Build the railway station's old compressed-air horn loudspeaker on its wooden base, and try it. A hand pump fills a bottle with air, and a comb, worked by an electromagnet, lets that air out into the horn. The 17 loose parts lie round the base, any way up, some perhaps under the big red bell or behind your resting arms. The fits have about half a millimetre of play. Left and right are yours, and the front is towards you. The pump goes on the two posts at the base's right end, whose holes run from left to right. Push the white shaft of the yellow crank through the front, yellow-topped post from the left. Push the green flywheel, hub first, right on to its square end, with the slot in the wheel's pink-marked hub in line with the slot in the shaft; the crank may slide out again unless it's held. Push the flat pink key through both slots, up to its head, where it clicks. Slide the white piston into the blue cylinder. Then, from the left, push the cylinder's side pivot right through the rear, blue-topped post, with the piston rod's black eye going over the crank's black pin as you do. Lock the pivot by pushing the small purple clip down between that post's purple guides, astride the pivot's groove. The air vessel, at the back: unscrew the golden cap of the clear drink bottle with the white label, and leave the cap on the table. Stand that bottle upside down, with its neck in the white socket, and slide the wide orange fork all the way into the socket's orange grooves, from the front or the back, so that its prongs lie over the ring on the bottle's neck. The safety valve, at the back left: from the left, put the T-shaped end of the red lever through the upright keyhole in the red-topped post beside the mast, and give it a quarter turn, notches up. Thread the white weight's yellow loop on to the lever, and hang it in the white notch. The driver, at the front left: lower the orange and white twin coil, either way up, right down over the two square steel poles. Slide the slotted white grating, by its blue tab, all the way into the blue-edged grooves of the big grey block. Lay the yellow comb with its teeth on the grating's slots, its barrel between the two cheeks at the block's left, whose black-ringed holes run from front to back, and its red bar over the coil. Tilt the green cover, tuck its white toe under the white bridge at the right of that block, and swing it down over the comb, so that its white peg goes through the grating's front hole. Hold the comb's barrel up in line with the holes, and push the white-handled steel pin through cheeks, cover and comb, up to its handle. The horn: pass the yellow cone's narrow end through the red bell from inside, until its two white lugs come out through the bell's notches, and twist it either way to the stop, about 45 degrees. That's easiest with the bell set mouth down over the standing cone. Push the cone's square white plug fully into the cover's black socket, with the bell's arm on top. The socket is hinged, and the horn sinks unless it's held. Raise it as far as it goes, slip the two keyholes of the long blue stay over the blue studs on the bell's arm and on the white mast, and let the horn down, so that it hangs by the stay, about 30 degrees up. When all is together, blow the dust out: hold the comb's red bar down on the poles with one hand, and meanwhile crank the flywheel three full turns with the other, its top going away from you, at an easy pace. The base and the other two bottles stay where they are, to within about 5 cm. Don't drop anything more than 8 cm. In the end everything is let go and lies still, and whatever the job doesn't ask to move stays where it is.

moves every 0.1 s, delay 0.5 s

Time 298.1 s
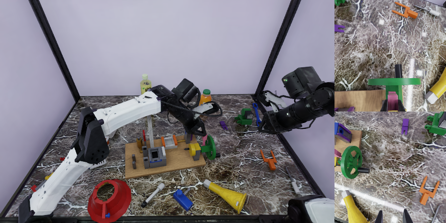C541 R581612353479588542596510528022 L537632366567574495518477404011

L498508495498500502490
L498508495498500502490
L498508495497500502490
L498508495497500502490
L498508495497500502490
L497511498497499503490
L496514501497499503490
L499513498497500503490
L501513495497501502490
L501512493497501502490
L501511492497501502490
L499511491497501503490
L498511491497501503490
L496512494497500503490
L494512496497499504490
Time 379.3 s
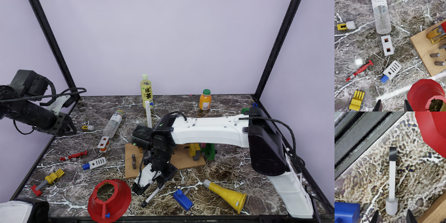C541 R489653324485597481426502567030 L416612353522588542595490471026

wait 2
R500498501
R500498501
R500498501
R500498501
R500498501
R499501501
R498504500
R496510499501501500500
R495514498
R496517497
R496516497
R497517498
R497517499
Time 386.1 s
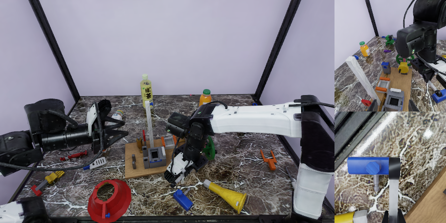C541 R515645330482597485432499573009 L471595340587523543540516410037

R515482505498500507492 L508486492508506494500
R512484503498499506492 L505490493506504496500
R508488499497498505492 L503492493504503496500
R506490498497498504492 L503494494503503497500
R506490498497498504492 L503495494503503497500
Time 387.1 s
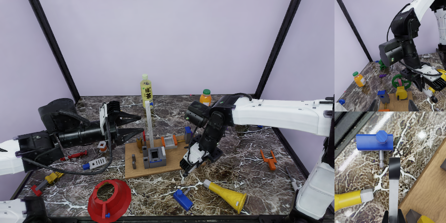C541 R525640336475596487434493575009 L482588338595505530527531409037

R501492496497499504492
R500492496497499504492
R500492497498499504492
R499491497498499504492
R499492498498499503492
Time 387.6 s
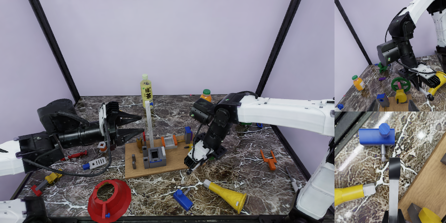C541 R528638337474596487434492575009 L483587337596503528526532409037

R499495498
R499497499
R498498500
R498498502
R498498503
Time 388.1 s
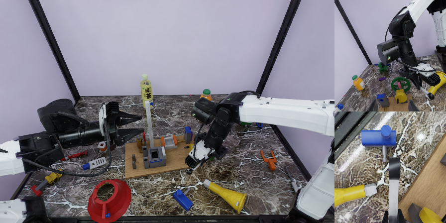C541 R528637336472595485434492575009 L483587337596503528526532409037

R498499503
R498499502
hold
hold
hold
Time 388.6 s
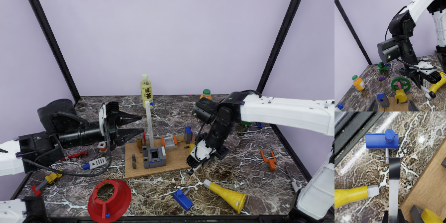C541 R529637335471594483434493574009 L483587337596503528526532409037

hold
R507499503
R514496505500501501492
R515492507500502502492
R514488505500502504492
R505483500500502505492
R497481498499502506492
R490479499499503507492
R486477500499505508492
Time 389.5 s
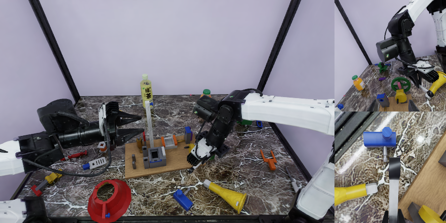C541 R530636337470594484435492575009 L483587337596503528526532409037

R484476500499506509492
R483476499499506509492
R482475499499506509492
R482473500499506509492
R480473500499506510492
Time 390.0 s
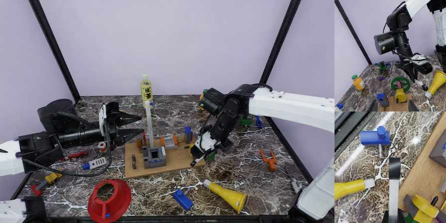C541 R530630340465593486438487577009 L483587337596503528526532409037

R480473499499506510492
R479475499499506510492
R478474500500506510492
R477472501501506511492
R477472502501506511492
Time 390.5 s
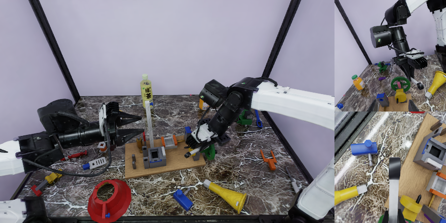C541 R526623342457589489445483582009 L483587337596503528526532409037

R477472502501506511492
R476471503501506512492
R476471503501506512492
R475471503500506512492
R475471503500506512492
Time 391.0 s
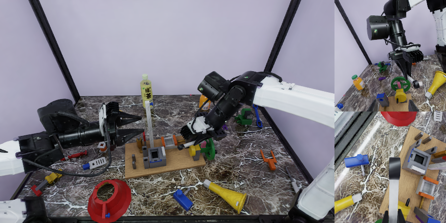C541 R520616342449586491452480585009 L483587337596503528526532409037

R475471503501506512492
R475474503501506511492
R477477504500505510492
R479479504501504509492
R481482505501504508492
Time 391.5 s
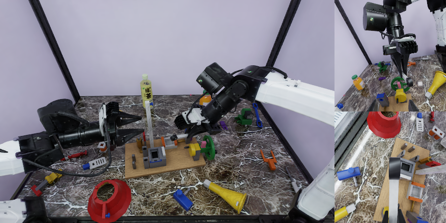C541 R514607344440580496461475589009 L483587337596503528526532409037

R482487504500503507492
R483489503500503507492
R483490504501503506492
R484492504501502506492
R484490504501502506492
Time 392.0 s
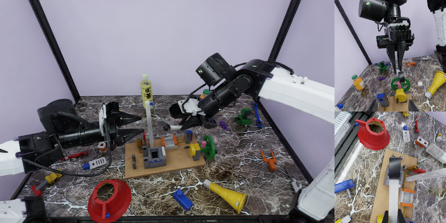C541 R509600344434575500468472591009 L483587337596503528526532409037

R484490505501502506492
R485492504501502505492
R486494503501501504492
R487496503501500504492
R488497503502500503492
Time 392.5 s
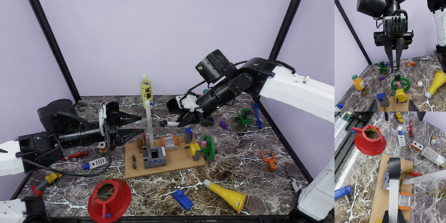C541 R507597344431573501472472592009 L483587337596503528526532409037

R489498503502500503492
R489497503502500503492
R491498503502500503492
R494498503
R497498503
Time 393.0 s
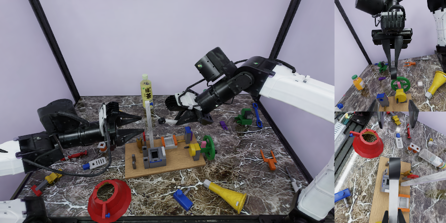C541 R506595345430571502474471592009 L483587337596503528526532409037

hold
hold
hold
R501502500
R501502499
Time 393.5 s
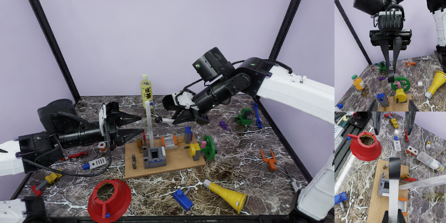C541 R503594346428569503475469592009 L483587337596503528526532409037

R501502499
R501502500
R501502500
R501502500
R501502500
R501502500 L501499500498500501500
R501502500 L501499501495499501500
R501502500 L501498502488498502500
R501502500 L502494502481497503500
R501502500 L502490503475496503500
L503491503472495503500
L502499504469494505500
R501502500 L503505503467494507500
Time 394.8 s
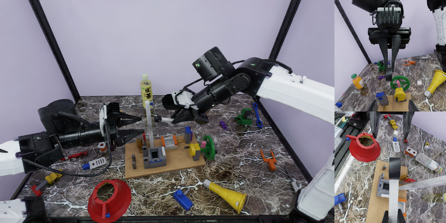C541 R503594346427569503475469592009 L483589337596505528525531408037

L502505503466494507500
L502503503466494506500
L501503502466494506500
L501503502466494506500
L500503501466494506500
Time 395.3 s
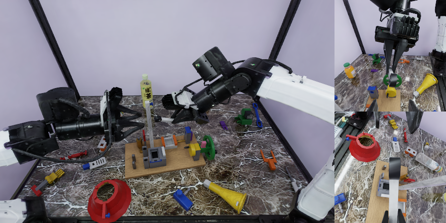C541 R503594346427569503475469592009 L483584337594515530529509405037

L500502500466494506500
L499502500466494506500
L499501500465495506500
L499501499465495505500
L499501498465495505500
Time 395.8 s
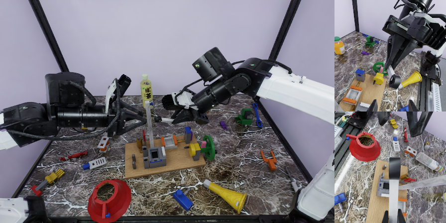C541 R503595346428569503475469592009 L484584339591532528536478409037

L499502496465496505500
L498500496465496505500
L498500496465496505500
L498499495465496505500
L499499493465496505500
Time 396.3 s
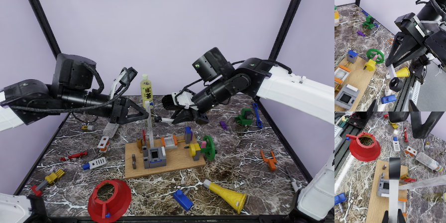C541 R503595346428569503475469592009 L485582341586546521545451425037

L499499493465496505500
L498498493466496505500
L497498493466496505500
L497498492471497504500
L497499491476497503500
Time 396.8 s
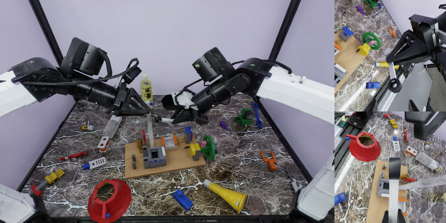C541 R503595346428569503475469592009 L486581342582557509553432449037

L497500491483499502500
L497498492488499500500
L498497495491500499500
L499497497493500499500
L499497497494500499500
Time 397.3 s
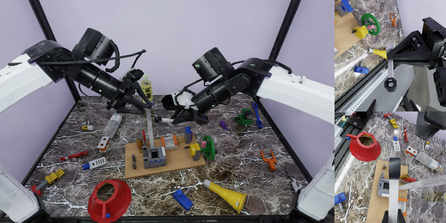C541 R503595346428569503475469592009 L486581342578562495559423476037

L500497498496500499500
L500498498
hold
hold
hold
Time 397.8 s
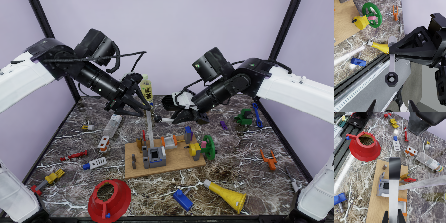C541 R503595346428569503475469592009 L486581341577563490561422484037

hold
hold
L503503500501501500500
L505505499501501499500
L511510500502502498500
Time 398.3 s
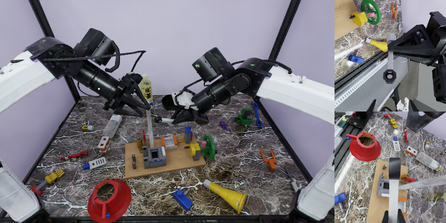C541 R503595346428569503475469592009 L485580340578562488560421487037

L516515500503502497500
L519517499503502497500
L520513498504501496500
L518506498505501496500
L514503499505500496500
L512501500505500497500
L511503500504500498500
L511505499504500499500
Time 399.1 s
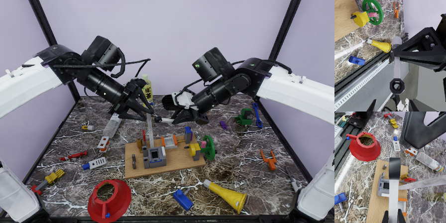C541 R503595346428569503475469592009 L489586341578562486560421488037

L510507499504499500500
L509508500503499500500
L509509500503499501500
L507507501503499500500
L506507501503499501500
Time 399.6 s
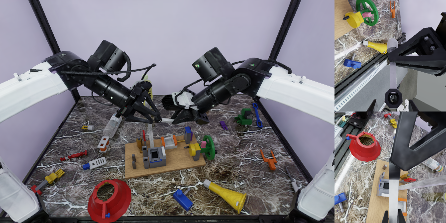C541 R503595346428569503475469592009 L492587340579559486558419486037

L505507502503499501500
L504507502503499501500
L504507502503499501500
L504507502503499501500
L504506501
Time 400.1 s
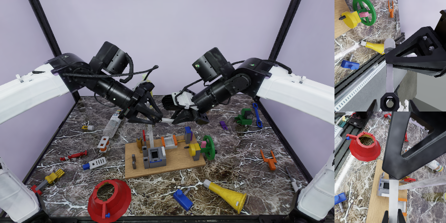C541 R503595346428569503475469592009 L494587339580559486557419486037

L502503501
hold
hold
hold
hold
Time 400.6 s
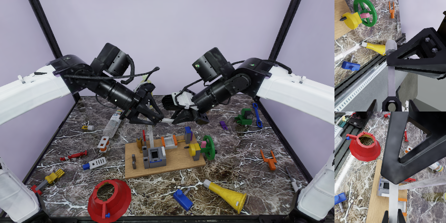C541 R503595346428569503475469592009 L495588340579559487558420485037

L499499499500500500473
L499499499500500500473
L499499499500500500482
L499499499500500500490
L499499499500500500490
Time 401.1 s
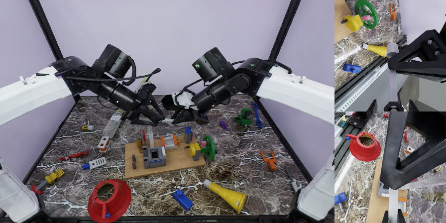C541 R503595346428569503475469592009 L495589340579560489558420484037

L499499499500500500490
hold
hold
hold
hold
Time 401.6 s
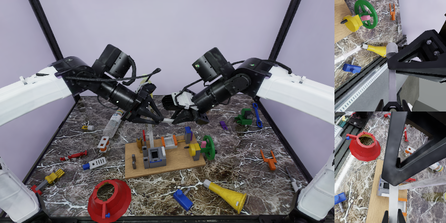C541 R503595346428569503475469592009 L495589340579560489558420484021

hold
hold
R500499500500500500516
R500499500500500500516
R500499500500500500514
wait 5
R503497501
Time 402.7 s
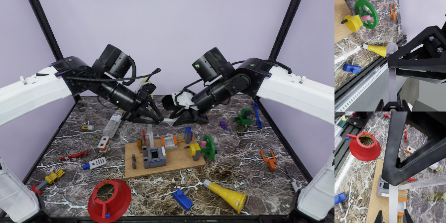C541 R503595346428569503475469592023 L495589340579560489558420484021

R506494502500501500500
R513488502
R519480501
R522476501
R522474499
R516478495501499503500
R511484494500498503500
R506489495500498503500
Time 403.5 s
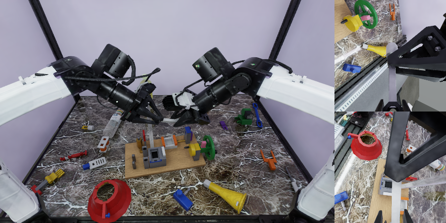C541 R504595345429570503474470592023 L495589340579560489558420484021

R504491497
R503492498
R503491498
R503491498
R502492498
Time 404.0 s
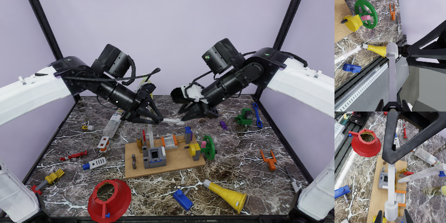C541 R509590346429571504475470592023 L495589340579560489558420484021

R501495499
R500497500
hold
hold
R499502501
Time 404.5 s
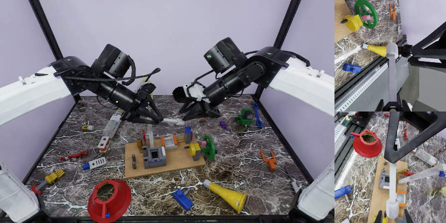C541 R510589346428570503475470592023 L495589340579560489558420484021

R499502501
R499502501
R499502501
R499502501
R499502501
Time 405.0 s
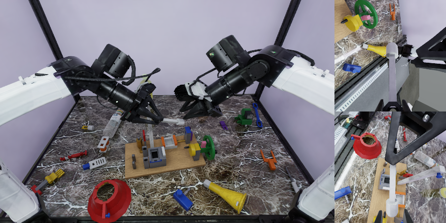C541 R511587345427569503475469592023 L495589340579560489558420484021

R499502501
R499502501 L492503501
R499502501 L485505502
R500502501 L471509504
R499502501 L461509507
R499502501 L457508507
R500505499499502500518 L456509505501503498490
R500508497499504500518 L457511502501505498490
R501512495498506500511 L456513502500505498490
R501508494499506500500 L468510499500505498490
R502509490499509502500 L468509498500506498490
R502512486499513503500 L467509497500506498490
